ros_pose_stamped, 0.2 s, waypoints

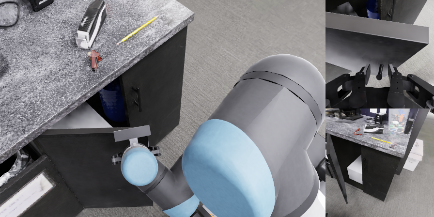R 574 151 -120, 45 -26 -86, -51 -86 0, 34. Camera 213 376 798, 39 -36 -85, -68 -73 0
pose: {position: {x: 0.5741, y: 0.1512, z: -0.1202}, orientation: {x: 0.929, y: -0.255, z: 0.259, w: 0.071}}
gripper: {position: 0.0338}

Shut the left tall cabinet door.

pose: {position: {x: 0.5851, y: 0.1386, z: -0.1234}, orientation: {x: 0.928, y: -0.254, z: 0.262, w: 0.074}}
gripper: {position: 0.0337}
